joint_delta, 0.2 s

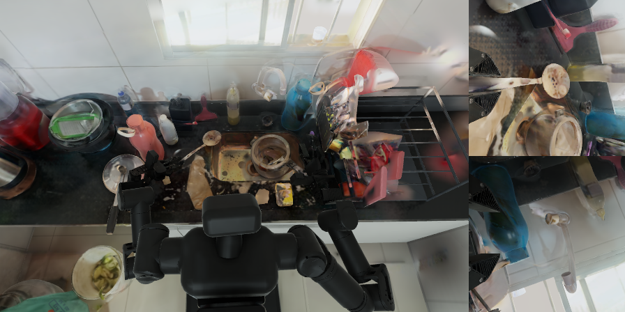R joints 41 -41 -32 -152 21 21 18, 447 -315 268, 98 17 -10, 15 -32 94, 56. L joints 2 19 15 -126 -10 49 -71, 457 231 68, 58 -65 -49, -73 -68 3, 21. Camera -101 -14 1185, 46 -1 -89, -2 -100 0

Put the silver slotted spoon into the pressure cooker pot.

R500500500500500500500501 L449551493474516550457479
